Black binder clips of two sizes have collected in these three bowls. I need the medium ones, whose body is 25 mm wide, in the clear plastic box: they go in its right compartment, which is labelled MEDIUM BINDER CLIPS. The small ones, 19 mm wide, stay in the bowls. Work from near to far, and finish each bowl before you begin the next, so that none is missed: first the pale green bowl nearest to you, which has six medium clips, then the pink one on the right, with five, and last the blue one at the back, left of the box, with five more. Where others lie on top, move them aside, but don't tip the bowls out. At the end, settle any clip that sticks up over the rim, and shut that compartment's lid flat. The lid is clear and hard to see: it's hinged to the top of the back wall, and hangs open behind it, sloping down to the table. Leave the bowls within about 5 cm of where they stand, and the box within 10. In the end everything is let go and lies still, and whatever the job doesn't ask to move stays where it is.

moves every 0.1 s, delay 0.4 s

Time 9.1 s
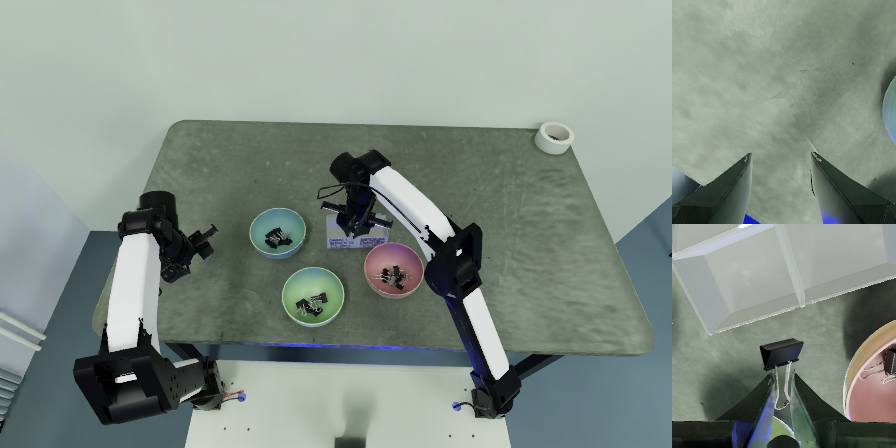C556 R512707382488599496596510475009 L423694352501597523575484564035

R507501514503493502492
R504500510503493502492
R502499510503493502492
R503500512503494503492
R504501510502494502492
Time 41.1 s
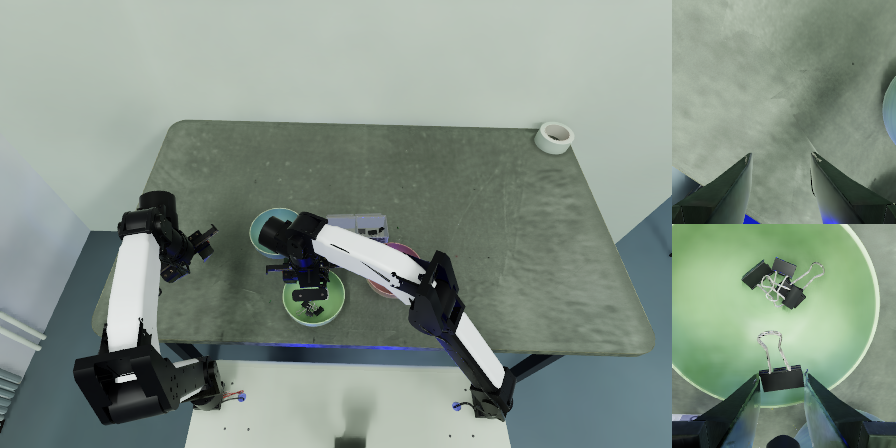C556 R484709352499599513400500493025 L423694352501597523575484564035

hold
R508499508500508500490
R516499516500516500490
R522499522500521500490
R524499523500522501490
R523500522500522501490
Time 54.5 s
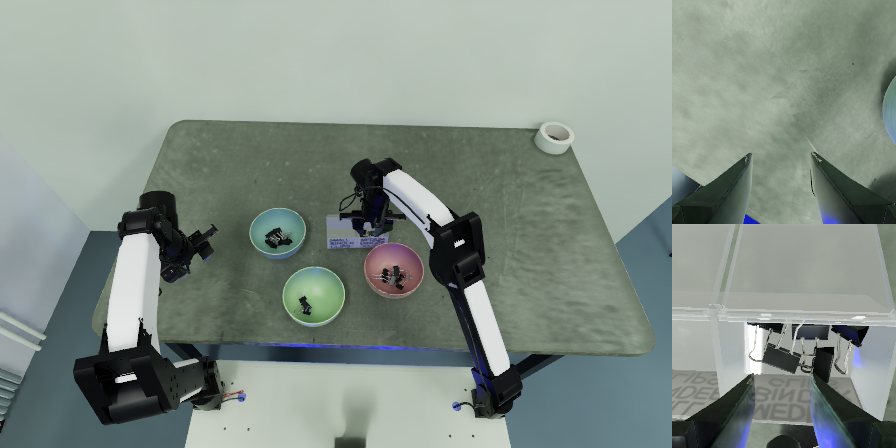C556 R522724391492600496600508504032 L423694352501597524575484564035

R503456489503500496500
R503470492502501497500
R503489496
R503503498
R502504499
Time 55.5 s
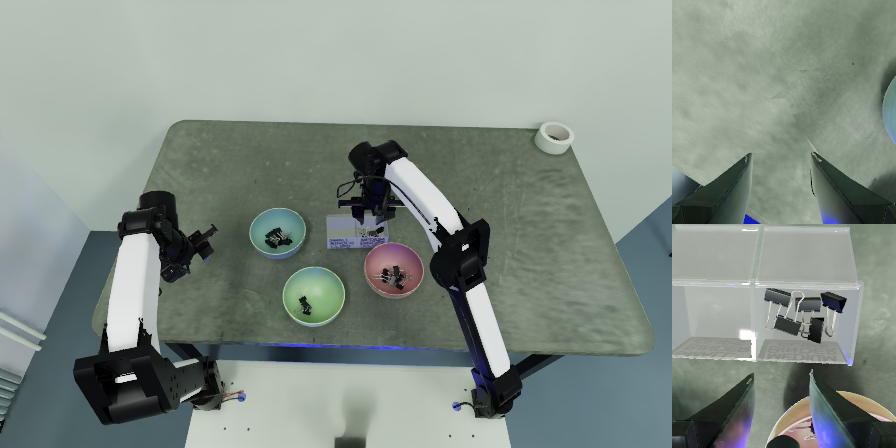C556 R522707390495600502600505505032 L423694352501597524575484564035

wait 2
R492500490500505501500
R484500479499510501500
R476496474500513502500
R474495474500515503500
R476496474499517503500
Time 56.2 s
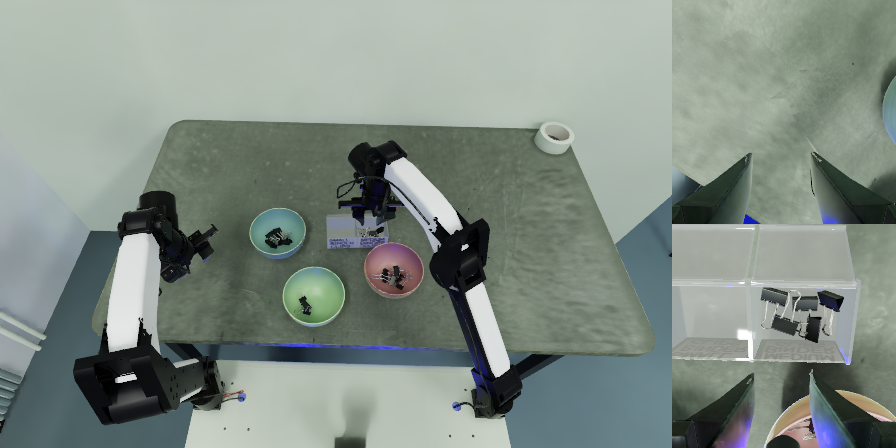C556 R522708388497600500600503502032 L423694352501597524575484564035

R476497473499517503500
R475497472499517503495
R475497473499517503495
R475498473498517503500
R476498473498516503500
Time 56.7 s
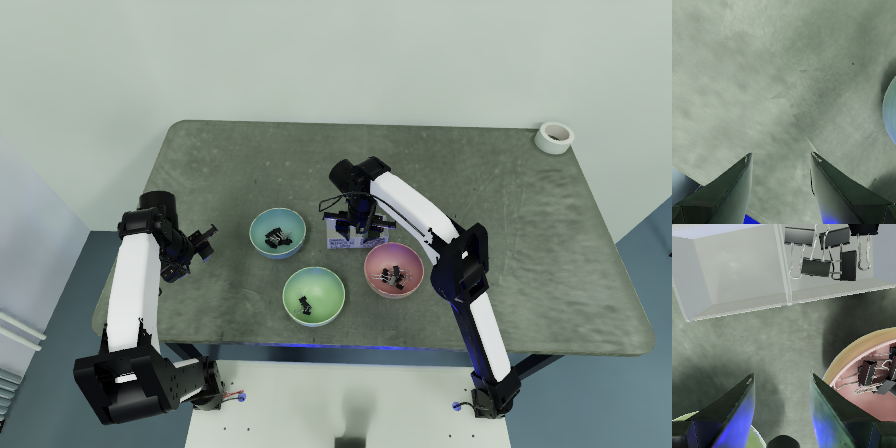C556 R511708375496600499598504480032 L423694352501597524575484564035

R476498472498516503500
R476498472498517503500
R476499472498517503500
R476500471498517502500
R478500474498515502500
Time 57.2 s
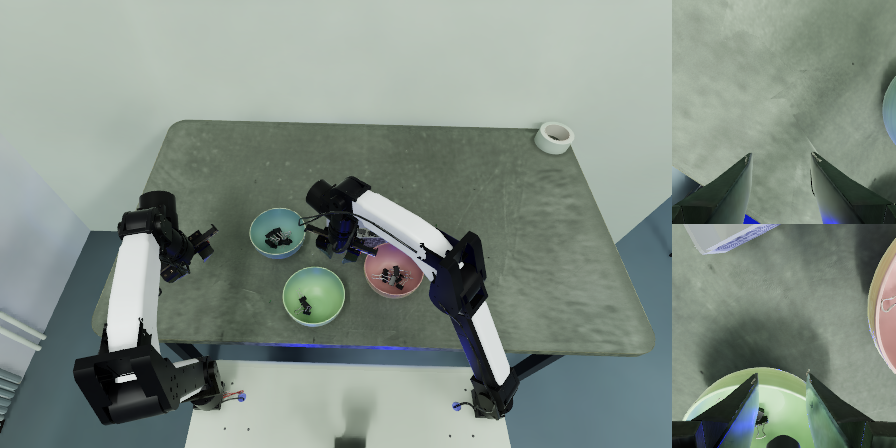C556 R499708361493600498590505458027 L423694352501597524575484564035

R481500478498513502500
R486500483498511501500
R492500490498507501500
R493501492498506501495
R493500492499506501495
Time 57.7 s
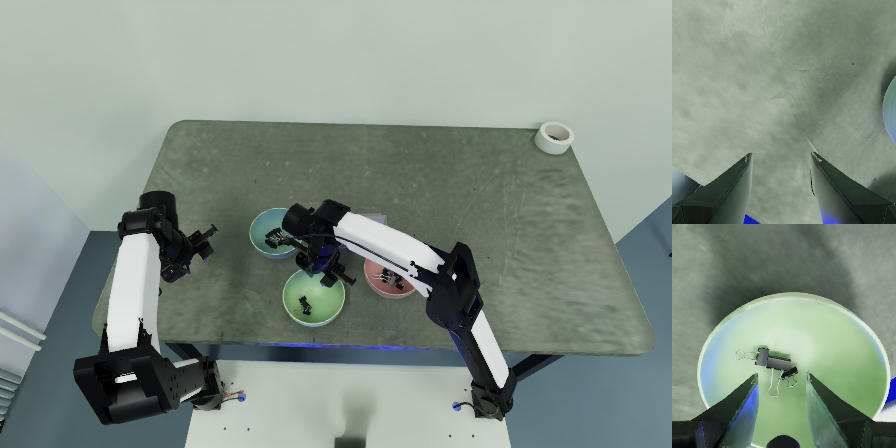C556 R488708348490600497578506438027 L423694352501597524575484564035

R492500490499505501500
R493500491499504501500
R495501494499504500500
R495501494499504500500
R495500493499504500500
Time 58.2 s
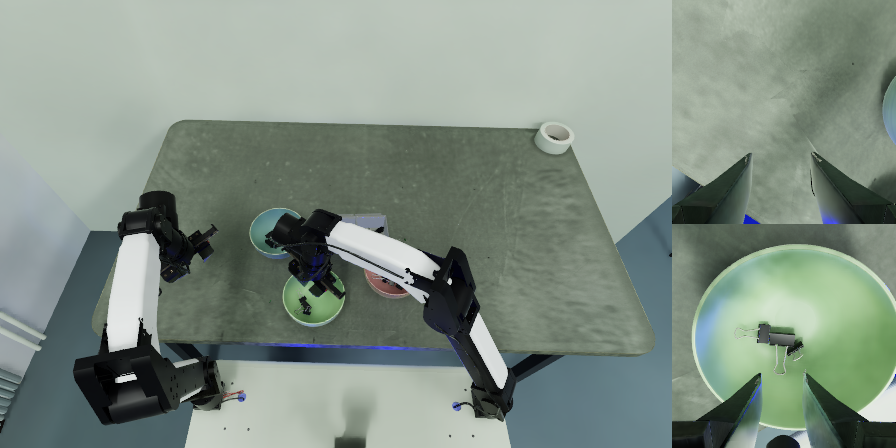C556 R484708344489599497572505431023 L423694352501597524575484564035

R495499494499503501500
R498500496
hold
hold
R499498500
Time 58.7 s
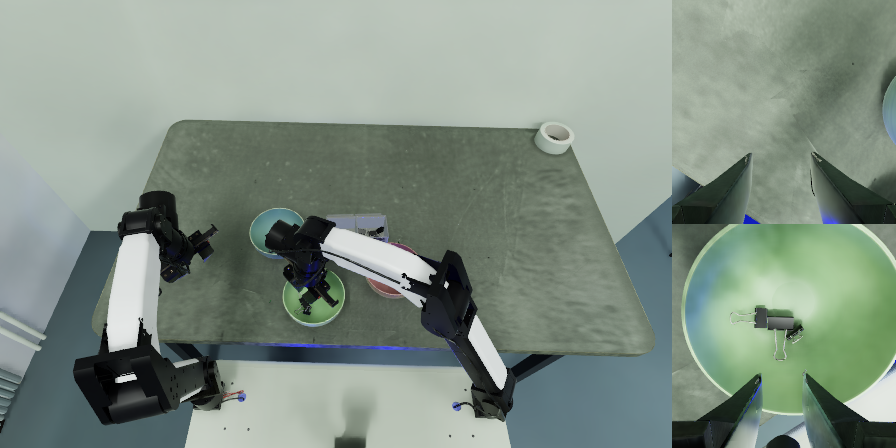C556 R482709341489599496568505427023 L423694352501597524575484564035

R499498499
R499498500
hold
hold
hold
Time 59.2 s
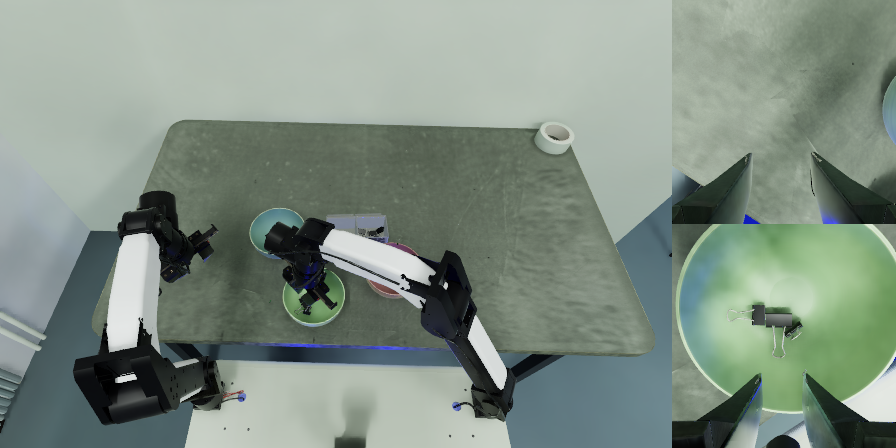C556 R481709341489599496567504426023 L423694352501597524575484564035

hold
R499511501495499501500
R497523503491498503500
R496533502491497503500
R495535501493497502500
R493532497496497502500
R494530496
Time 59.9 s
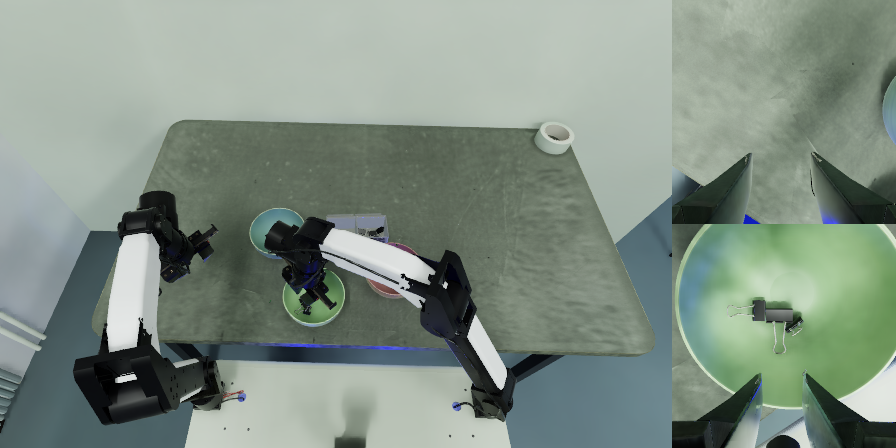C556 R481712341487599490567502426023 L423694352501597524575484564035

R495522497
R496516498
R497508499
R499503499
R500502499500500500478
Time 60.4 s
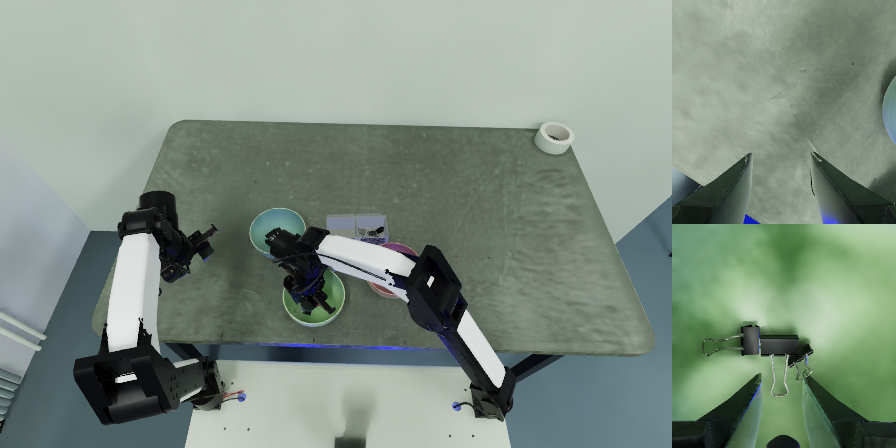C556 R479726340485598484569498428023 L423694352501597524575484564035

R500502499500500500478
R500501500500500500490
R500501499500500499491
R500501499500500499491
R501492501
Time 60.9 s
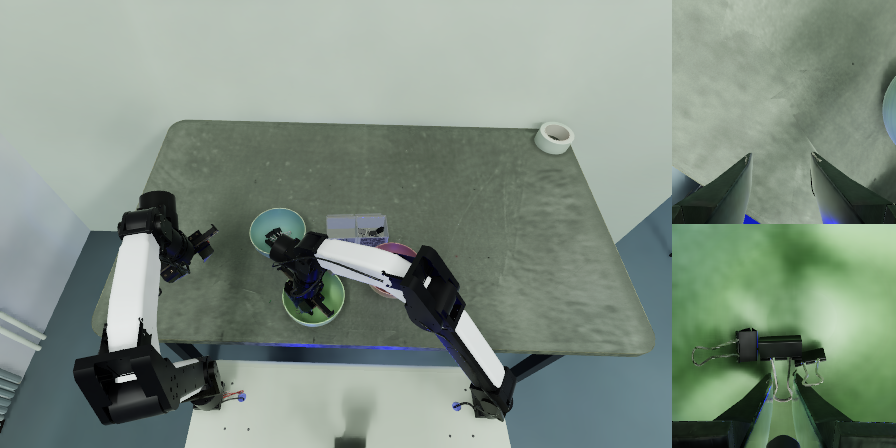C556 R479728340484597484569499428010 L423694352501597524575484564035

R503484503
R502471505502500498491
R502462507503500497491
R501456508505500495491
R501456506505500494491
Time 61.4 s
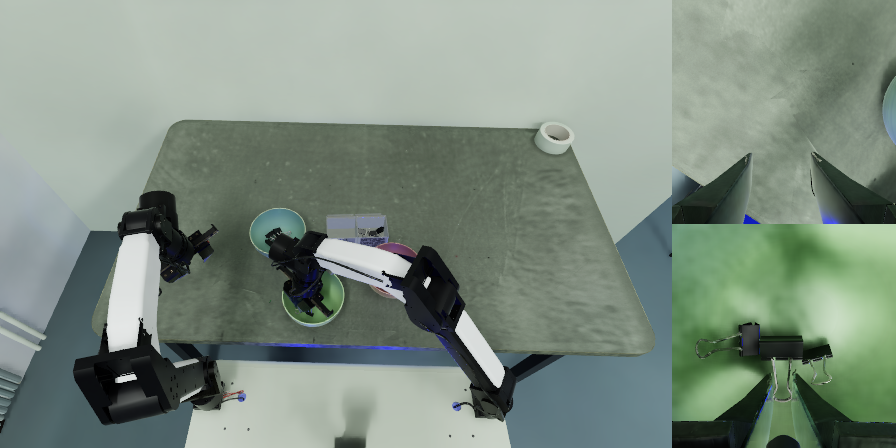C556 R478725340484597484569499428010 L423694352501597524575484564035

R504476502503500494491
R507494499501500495491
R506503499500500496491
R503502501
R502501501
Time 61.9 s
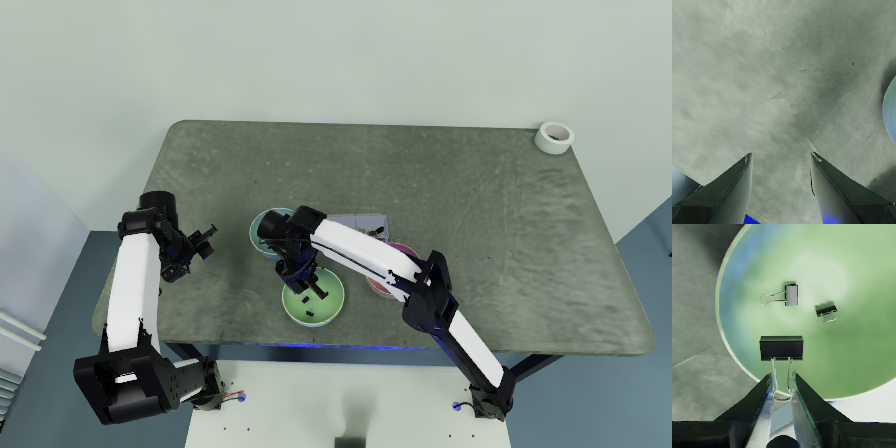C556 R476706344487599491569503428010 L423694352501597524575484564035

R502501501
hold
hold
hold
hold
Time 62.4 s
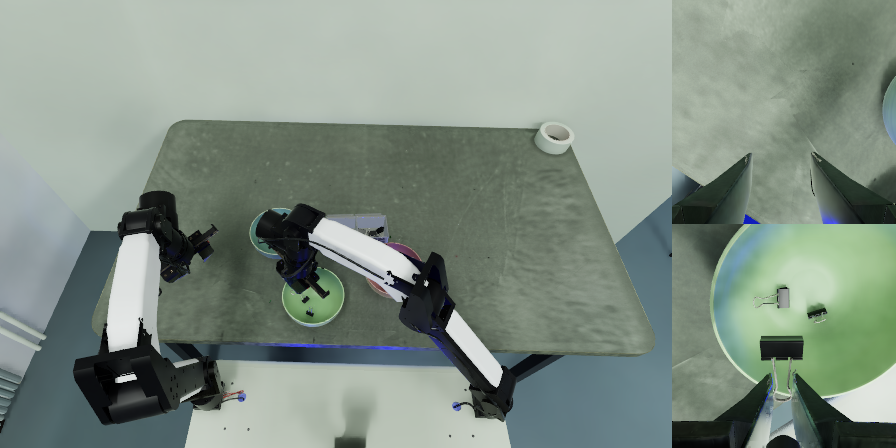C556 R477707344490599491569500428010 L423694352501597524575484564035

hold
R505500506501492501491
R511500513502484502491
R513497518503478503491
R512495520503477504491
R512497518503476503491
R512497516503476503491
R512497517504476503491
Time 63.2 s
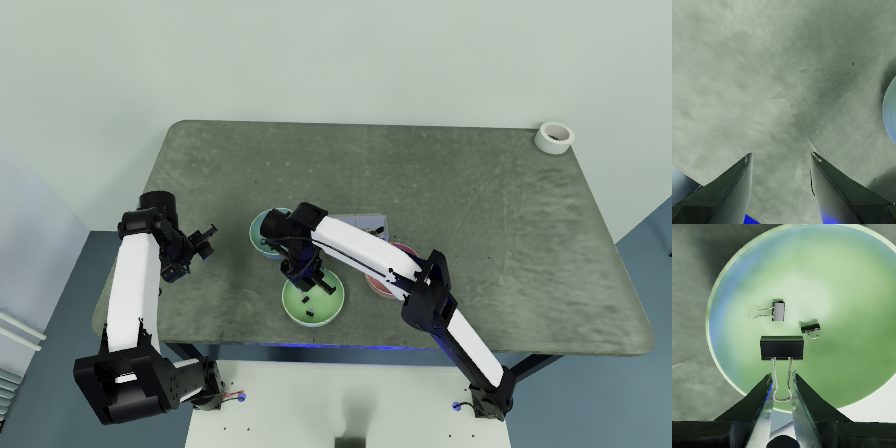C556 R482707347492599490579501439010 L423694352501597524575484564035

R512496518504476503491
R513497519504476503491
R513497519504476503491
R513496519504476503491
R512497518503475503491
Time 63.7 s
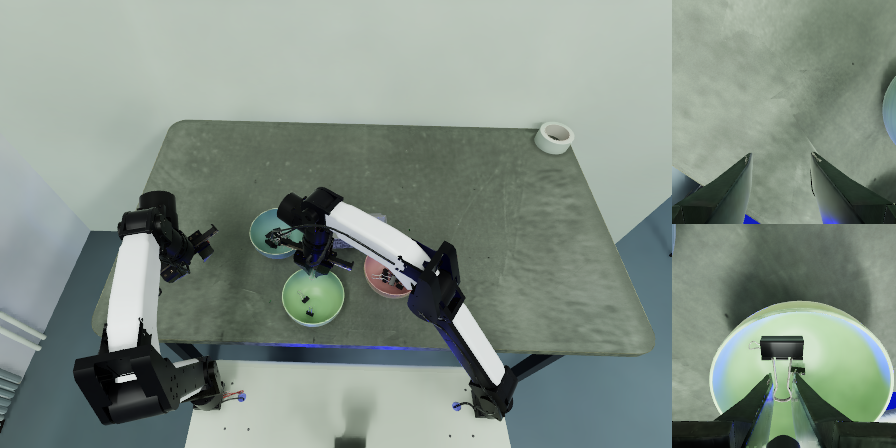C556 R488707355492599491595505470010 L423694352501597524575484564035

R513497518503475502491
R513498518503476502491
R513500517503476502491
R512499518504476503491
R511499518504476503491
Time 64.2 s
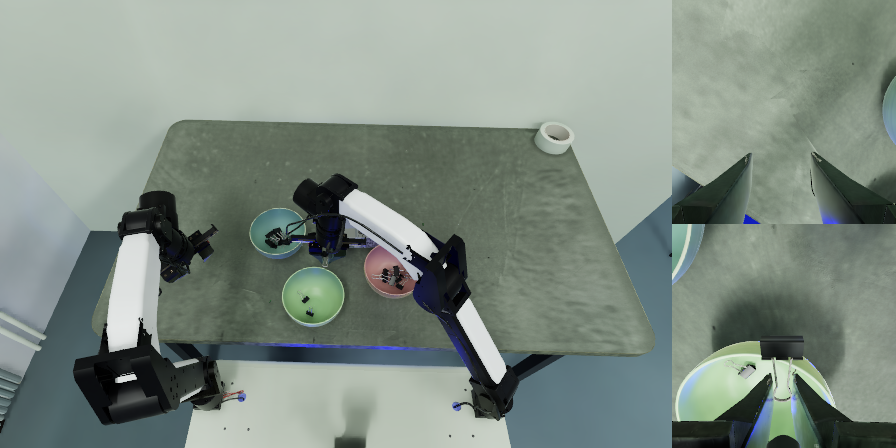C556 R495706363491599493599509506010 L423694352501597524575484564035

R511499518504476503491
R510499518504475503491
R511500518504475503491
R511500518504476503491
R510500518504476503491
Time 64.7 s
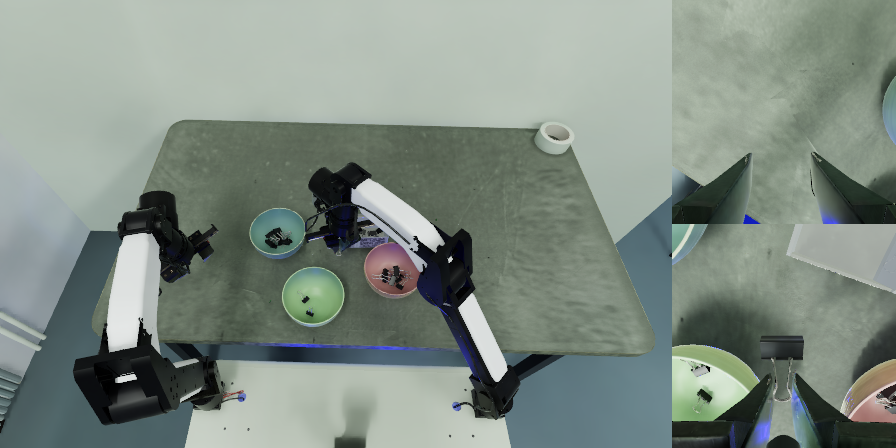C556 R503707371492599494591510540010 L423694352501597524575484564035

R509500518504476503491
R509500517504476503491
R510500517504476503491
R510501518504476503491
R509501519505476503491
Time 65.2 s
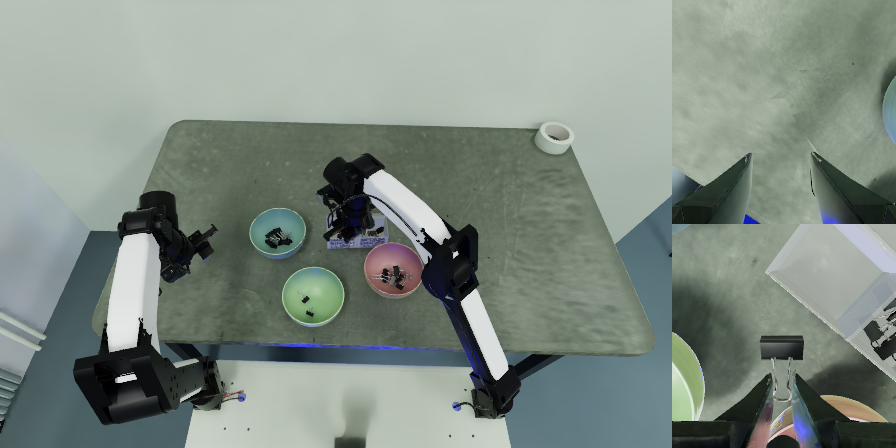C556 R510707378492600496571509570010 L423694352501597524575484564035

R509501519505476503491
R508500519505475503491
R509500519505476503491
R509501517504476502491
R508502517504476502491
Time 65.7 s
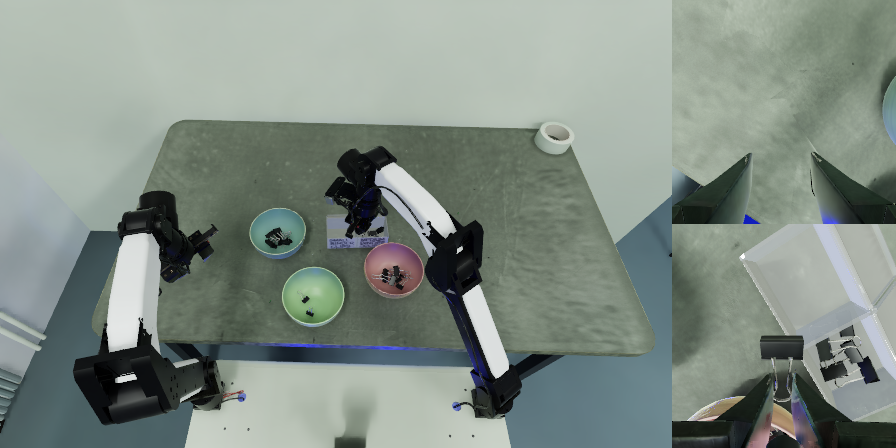C556 R517708386492600498542505591010 L423694352501597524575484564035

R506506513502478502491
R505509510501480501491
R502519506498487501491
R499528503497493500491
R496533501497497501491
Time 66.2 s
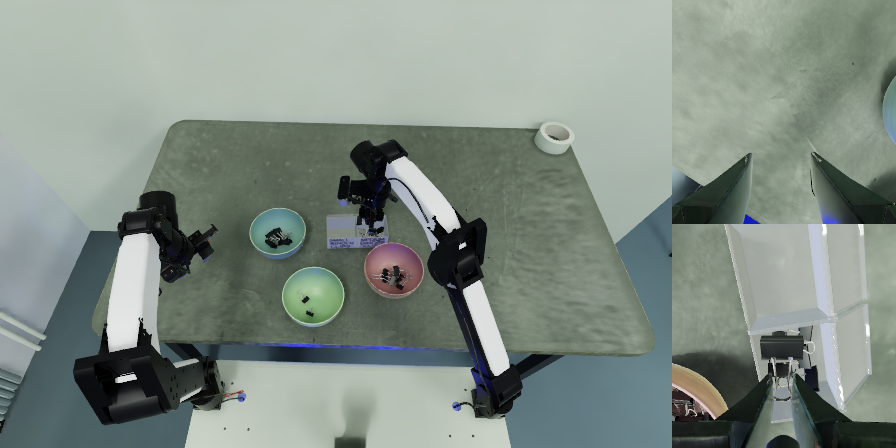C556 R523710394492600501507499600010 L423694352501597524575484564035

R494532500
R493525501501500503491
R492517503502500504491
R492505504502500504514
R493500504502500503506
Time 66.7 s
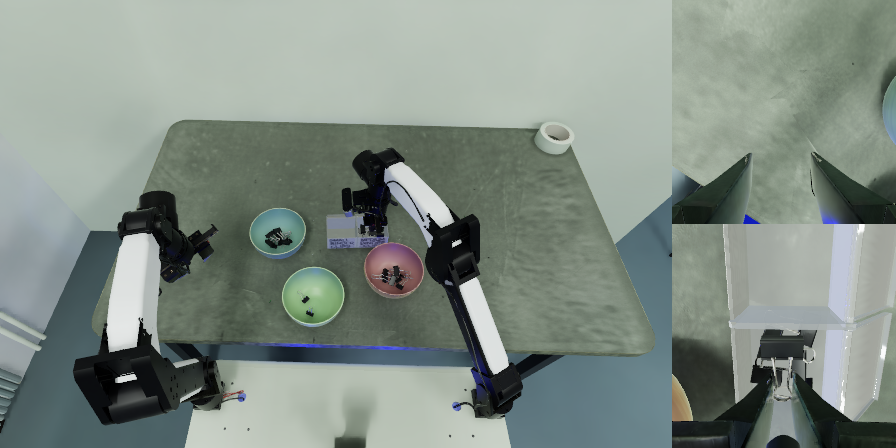C556 R525724394496600495496505600010 L423694352501597524575484564035

R494500502501500503500
R495500501
R495500501
R495500501
R495500500
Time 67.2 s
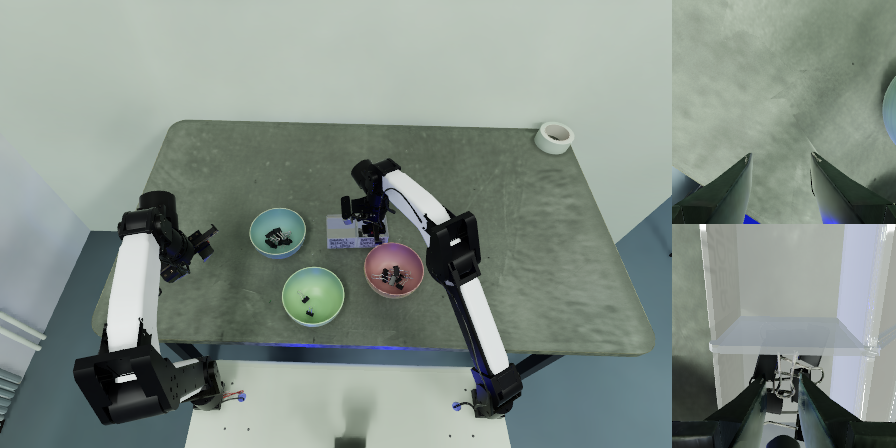C556 R525728395495600497496503600016 L423694352501597524575484564035

R496484500
R498468500
R501454494501501500505
R505452488502502499505
R510464478501503497508
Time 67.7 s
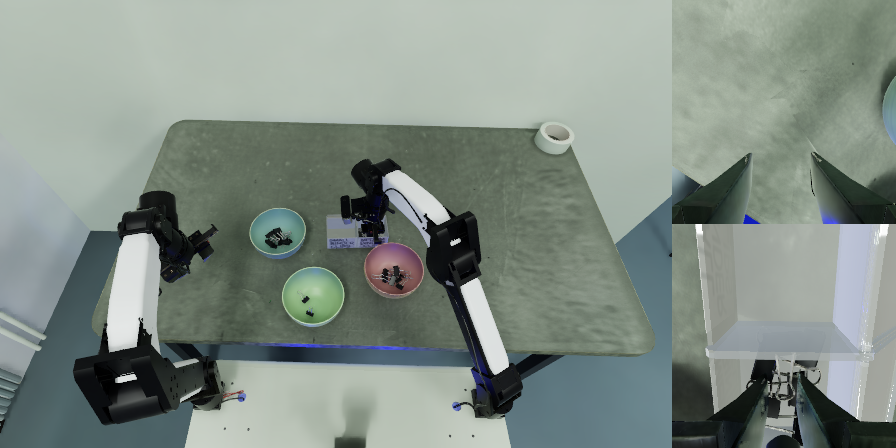C556 R523727396493600498496502600016 L423694352501597524575484564035

R514477472500503495506
R516492469500503496507
R515498470502502497505
R514498472504502498507
R513498473505502499505
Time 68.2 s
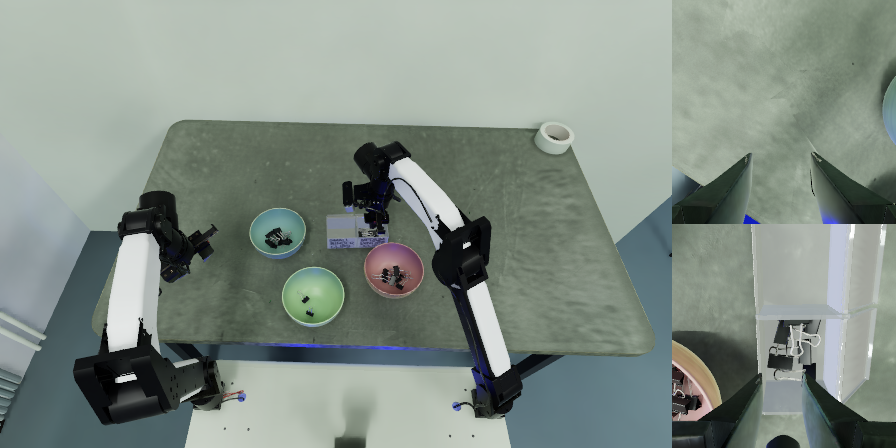C556 R526709389494600499499501600025 L423694352501597524575484564035

R513498475504503499506
R511498480504502499505
R509498484503502499500
R505497491
R505497493
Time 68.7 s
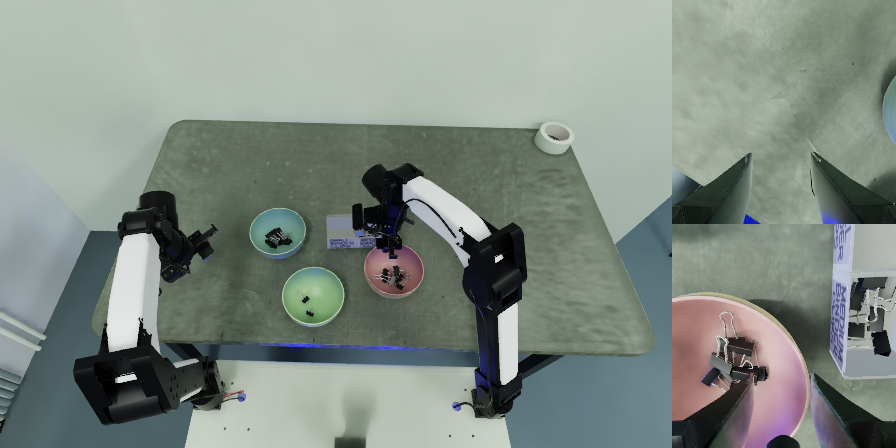C556 R533709373498600501502499600034 L423694352501597524575484564035

R505498492503501499500
R505497492
R504497494
R505497495
R504498494
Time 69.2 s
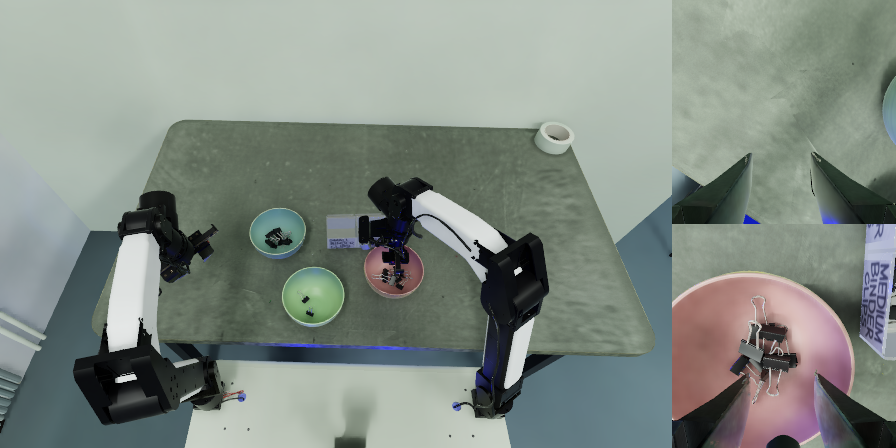C556 R536709366499600503504498600037 L423694352501597524575484564035

R504497494502501499500
R503497495
R502497498
R502497501
R501497502
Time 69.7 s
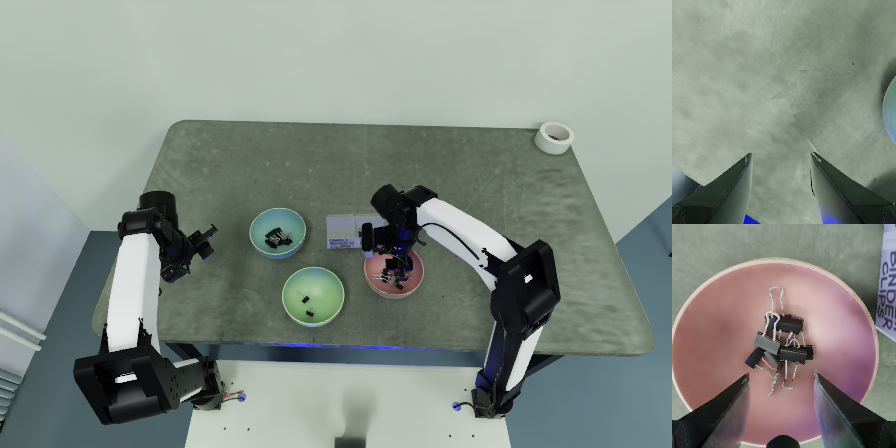C556 R537709362500600503504497600037 L423694352501597524575484564035

R502497502
R501497501
R501497501
R501498501
hold
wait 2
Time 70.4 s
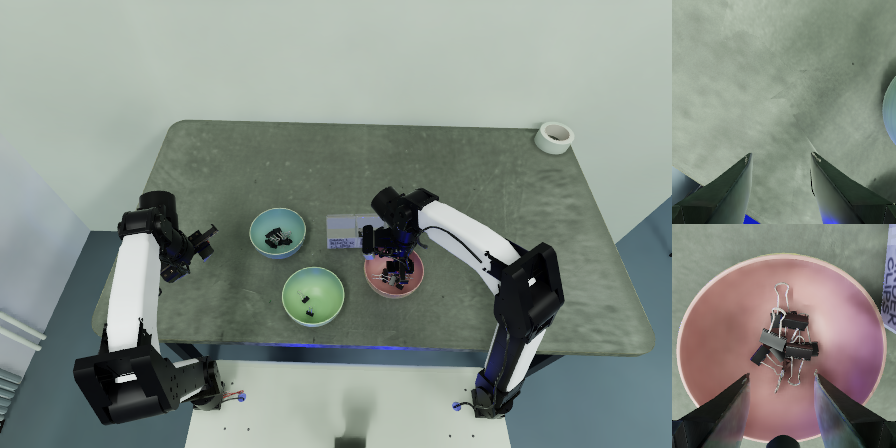C556 R537709362501600505505495600037 L423694352501597524575484564035

R506507502502498495500
R512515504503496489500
R515520505504494485493
R515520506504493485493
R513522506503495489494
R511524506502497493500
R508525505501498497500
